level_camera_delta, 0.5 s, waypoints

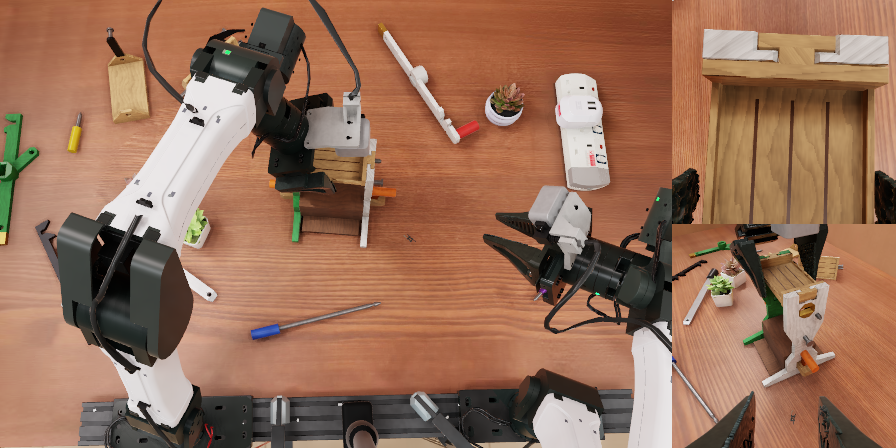R 187 643 191, -78 40 48, 52 -1 85, 29. L -19 722 316, 49 87 -5, -9 -1 -100, 78. Camera 880, -1 95 30, 100 1 0

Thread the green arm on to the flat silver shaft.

R500500500500500500500 L485459507500500498501
